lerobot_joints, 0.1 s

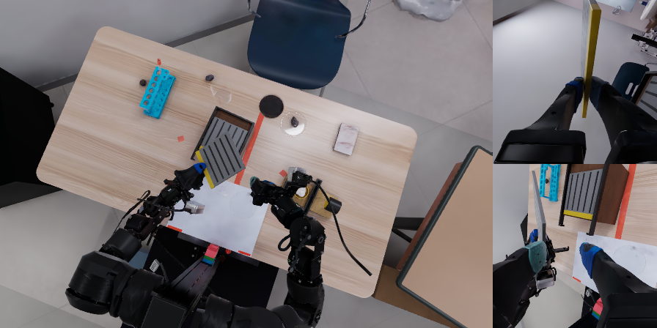R joints 16 31 -9 114 74 -28 -75, 302 -65 279, 41 68 -61, 12 -70 -71, 35. L joints 8 -19 18 72 43 43 -42, 301 87 224, 78 -51 37, 17 -40 -90, 5. Camera 216 -62 1137, 14 5 -99, 33 -94 0
{"right_j1.pos": 16.3, "right_j2.pos": 30.6, "right_j3.pos": -8.5, "right_j4.pos": 113.9, "right_j5.pos": 73.9, "right_j6.pos": -28.1, "right_j7.pos": -74.8, "right_grip.pos": 37, "left_j1.pos": 7.8, "left_j2.pos": -19.5, "left_j3.pos": 18.1, "left_j4.pos": 71.5, "left_j5.pos": 42.8, "left_j6.pos": 43.3, "left_j7.pos": -41.9, "left_grip.pos": 5}

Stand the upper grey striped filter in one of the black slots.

{"right_j1.pos": 16.2, "right_j2.pos": 27.7, "right_j3.pos": -7.3, "right_j4.pos": 115.3, "right_j5.pos": 76.0, "right_j6.pos": -29.3, "right_j7.pos": -73.9, "right_grip.pos": 36, "left_j1.pos": 6.5, "left_j2.pos": -17.5, "left_j3.pos": 13.0, "left_j4.pos": 69.5, "left_j5.pos": 39.6, "left_j6.pos": 39.9, "left_j7.pos": -53.6, "left_grip.pos": 0}
